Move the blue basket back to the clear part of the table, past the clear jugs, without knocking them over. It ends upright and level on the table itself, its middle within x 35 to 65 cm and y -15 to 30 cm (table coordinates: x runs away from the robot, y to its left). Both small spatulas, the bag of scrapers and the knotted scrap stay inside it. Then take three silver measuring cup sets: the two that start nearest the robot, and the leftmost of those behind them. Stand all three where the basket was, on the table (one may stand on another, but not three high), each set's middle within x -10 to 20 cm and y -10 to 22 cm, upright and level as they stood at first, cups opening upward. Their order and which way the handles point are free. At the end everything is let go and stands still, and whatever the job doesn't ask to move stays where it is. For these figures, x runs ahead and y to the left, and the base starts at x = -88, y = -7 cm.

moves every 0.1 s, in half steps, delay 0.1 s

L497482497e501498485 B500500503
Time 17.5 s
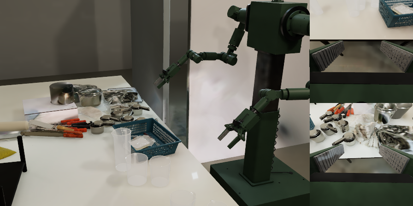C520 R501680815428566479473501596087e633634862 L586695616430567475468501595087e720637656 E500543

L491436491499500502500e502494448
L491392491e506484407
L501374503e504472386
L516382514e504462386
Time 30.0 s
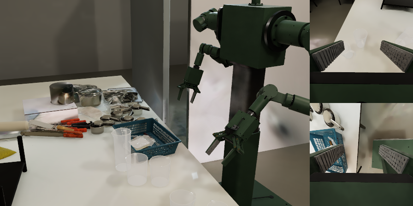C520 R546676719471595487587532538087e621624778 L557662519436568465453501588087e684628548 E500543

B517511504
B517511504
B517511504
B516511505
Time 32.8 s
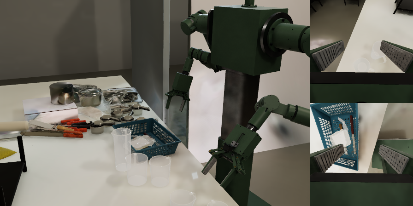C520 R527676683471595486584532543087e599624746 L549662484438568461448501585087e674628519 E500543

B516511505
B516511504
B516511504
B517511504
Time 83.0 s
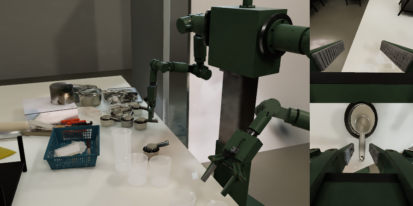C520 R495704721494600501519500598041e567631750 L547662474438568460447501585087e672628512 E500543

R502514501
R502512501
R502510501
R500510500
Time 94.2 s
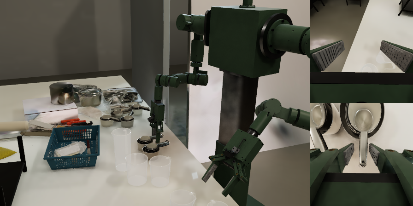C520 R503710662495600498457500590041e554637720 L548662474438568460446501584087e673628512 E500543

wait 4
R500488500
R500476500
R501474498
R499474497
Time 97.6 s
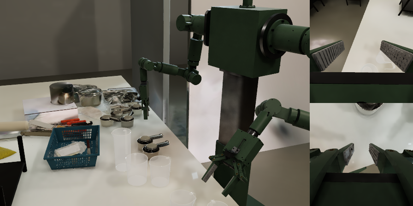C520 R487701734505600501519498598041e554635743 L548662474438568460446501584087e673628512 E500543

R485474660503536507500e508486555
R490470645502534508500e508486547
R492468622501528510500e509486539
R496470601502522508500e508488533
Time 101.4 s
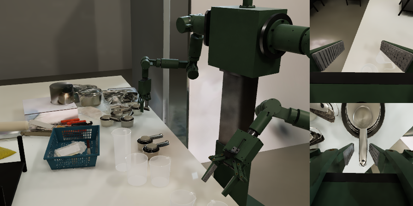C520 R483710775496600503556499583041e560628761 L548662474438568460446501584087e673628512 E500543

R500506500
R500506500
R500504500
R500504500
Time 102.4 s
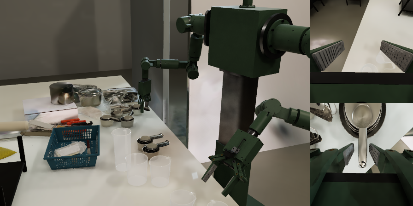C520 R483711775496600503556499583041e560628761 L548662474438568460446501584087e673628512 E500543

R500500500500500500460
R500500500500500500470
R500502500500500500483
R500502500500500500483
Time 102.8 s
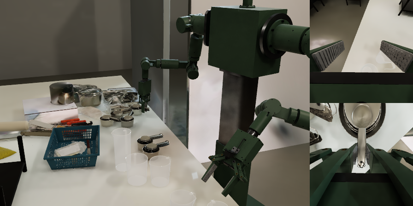C520 R483711775496600503556499583018e560628761 L548662474438568460446501584087e673628512 E500543

R501500498500500500483
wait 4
R501488503
R501478506
R500474504
R500472504
R500474507
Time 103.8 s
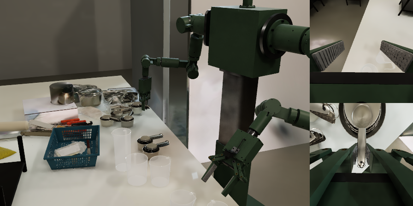C520 R484706775497600503556499583018e560627762 L548662474438568460446501584087e672628512 E500543

R501478506
R501478503
R499474502
R497472501
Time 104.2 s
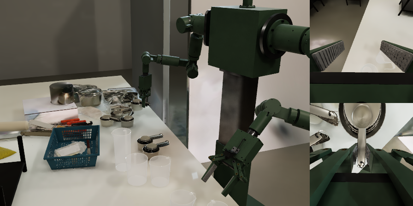C520 R484701776497600503556499583018e560626763 L548662474438568460446501584087e672628512 E500543

R497474501
R497472501
R497478501
R497478501
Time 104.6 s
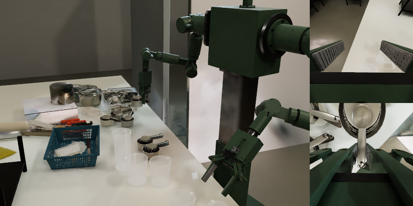C520 R484695776497600503556499583018e559626765 L548662474438568460446501584087e672628512 E500543

R500474500
R498472499
R497472501
R497472501
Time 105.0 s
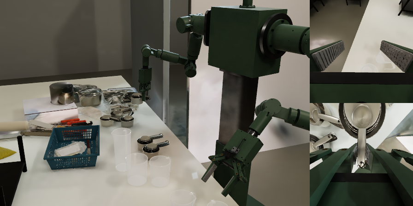C520 R484689776497600503556499583018e558625766 L548662474438568460446501584087e672628512 E500543

R497478501
R497490501
hold
hold
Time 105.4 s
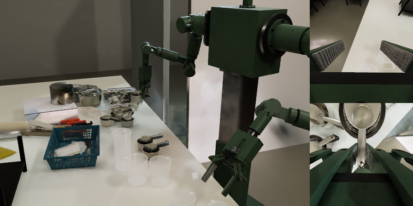C520 R484686776497600503556499583018e557624767 L548662474438568460446501584087e672628512 E500543

hold
R497500493499498502490e498500499
R488502474499494502490e494502499
R481504448498486499490e483504497
R473502422498478499490e475504491
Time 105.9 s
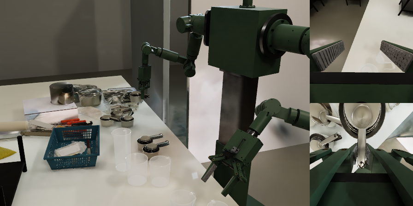C520 R482687770496600502552500586018e555625766 L547662474438568460446501584087e672628512 E500543

R470502401499474502490e471506489
R471504383498470503490e469506485
R479504371497466501490e463506484
R486502359497464501490e457506482
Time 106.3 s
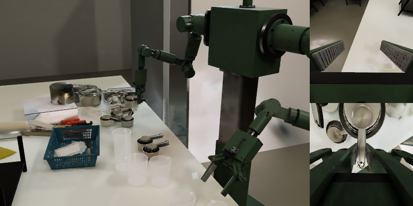C520 R476688745495600500531502595018e548626763 L547662474438568460447501585087e672628512 E500543

R496500359499462502490e458504481
R510500358499460502490e457504478
R522500366501460503490e458502476
R535502376502462501490e459502475
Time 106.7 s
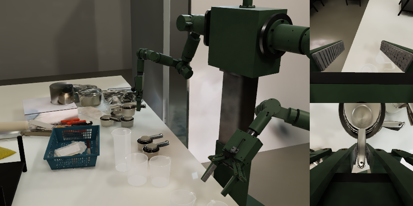C520 R478688715494600497502503600018e539627759 L547662474438568460447501584087e672628512 E500543

R543502385502464501490e459500475
R546502404502466501490e464500478
R547504421503468499490e469500478
R545506436503474499490e472498480
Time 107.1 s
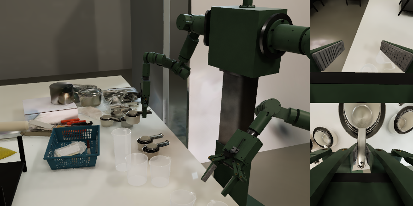C520 R488688693495600498476501597018e532627754 L547662474438568460446501584087e672628512 E500543

R540506452502480501490e481498486
R530504467502484501490e487500490
R518502483500490500490e491500492
R506500494e497500498
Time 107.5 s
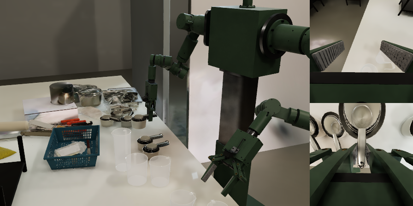C520 R495689685495600498465500594018e528626752 L547662474438568460446501584087e672628512 E500543

hold
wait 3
R500514500
R500526500
R501528503
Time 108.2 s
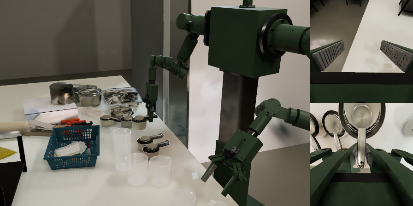C520 R495691685495600498464500593018e528626752 L547662474438568460446501584087e672628512 E500543

R500526500
R500528500
R502526501
R502524501
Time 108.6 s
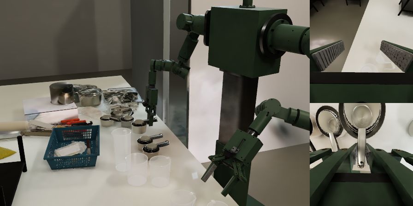C520 R495697685495600498464500593018e530626753 L547662474438568460446501584087e672628512 E500543

R499518502
R499516502
R502518501
R502518501
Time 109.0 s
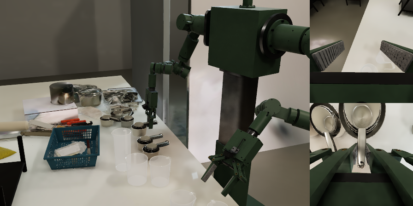C520 R495701685495600498464500593018e531626753 L547662474438568460446501584087e672628512 E500543

R500516500
R500514500
R502514501
R502512501
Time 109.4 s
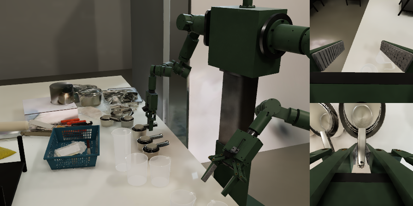C520 R495705685495600498464500593018e532627754 L547662474438568460446501584087e672628512 E500543

R500510500
R500510500
R500508500
R500508500
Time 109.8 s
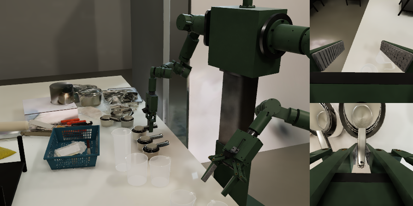C520 R495706685495600498464500593018e532627754 L547662474438568460446501584087e672628512 E500543

R500508500503500499490
R502506501
R498504499
R500506500
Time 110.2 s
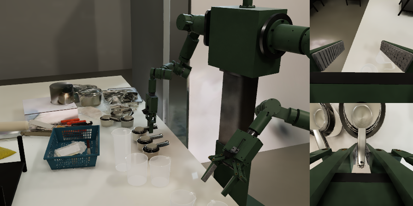C520 R495708685495600499464499593018e532627753 L547662474438568460446501584087e672628512 E500543

R500506500
R500506500
R500504500
R500504500
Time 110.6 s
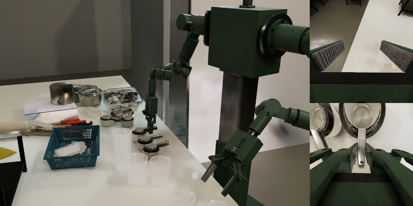C520 R495709685495600499464499593018e532627753 L547662474438568460446501584087e672628512 E500543

R500506500
R500506500
R502506501
R502506501
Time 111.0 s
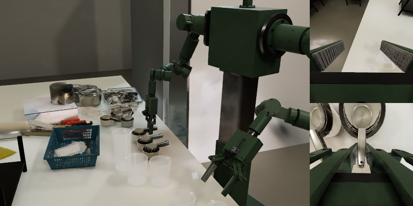C520 R495710685495600499464499593018e532627753 L547662474438568460446501584087e672628512 E500543

R500504500
hold
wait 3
R500500500500500500525
R500500500500500500525
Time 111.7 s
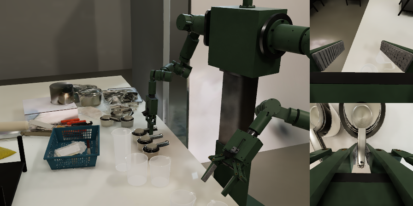C520 R495710685495600499464499593018e532627753 L547662474438568460446501584087e672628512 E500543

R500500500500500500523
R500500500500500500508
hold
hold
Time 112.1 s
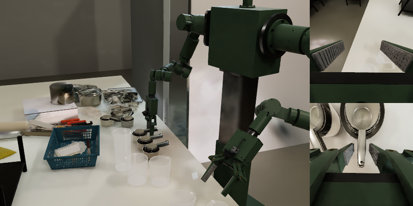C520 R495710685495600499464499593041e532627753 L547662474438568460446501584087e672628512 E500543

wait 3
R500490500
R500478500
R498474499
R500472500
R500472500
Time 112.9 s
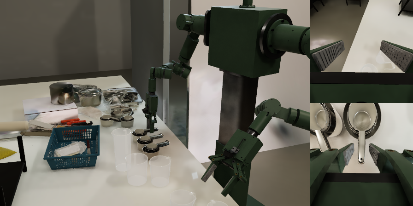C520 R495706685495600499464499593041e532627753 L547662474438568460446501584087e672628512 E500543

R498480499
R500480500
R502476501
R503474499
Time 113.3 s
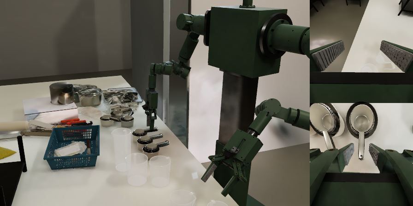C520 R495700685495600499464499593041e531627752 L547662474438568460446501584087e672628512 E500543

R503474499
R502474501
R500480500
R504480500
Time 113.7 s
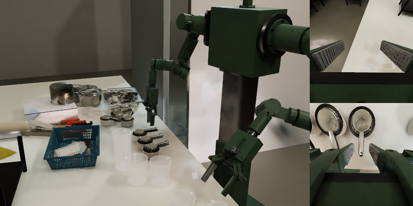C520 R496695685495600499464499593041e530627752 L547662474438568460446501584087e672628512 E500543

R508478503
R509476501
R509476501
R508474503
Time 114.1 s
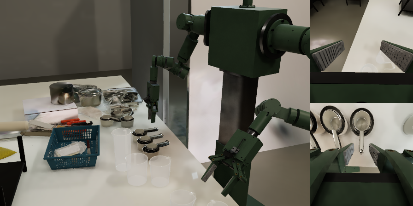C520 R498689686495600499464499593041e529627752 L547662474438568460446501584087e672628512 E500543

R506480501
R503494499
hold
hold
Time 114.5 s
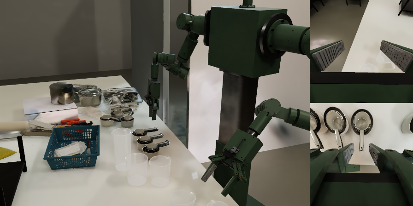C520 R498687686495600499464499593041e529627751 L547662474438568460446501584087e672628512 E500543

hold
hold
hold
hold
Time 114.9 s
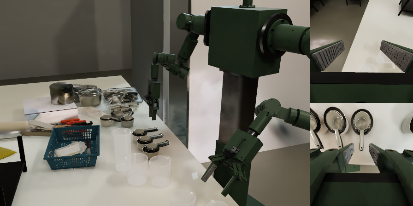C520 R498687686495600499464499593041e529627751 L547662474438568460446501584087e672628512 E500543

hold
hold
hold
hold
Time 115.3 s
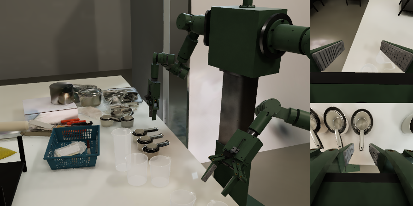C520 R498687686495600499464499593041e529627751 L547662474438568460446501584087e672628512 E500543

hold
hold
hold
hold
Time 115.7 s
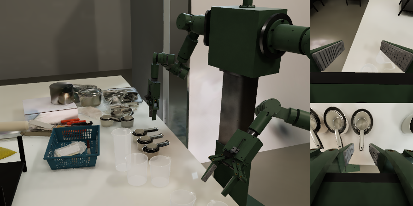C520 R498687686495600499464499593041e529627751 L547662474438568460446501584087e672628512 E500543

done
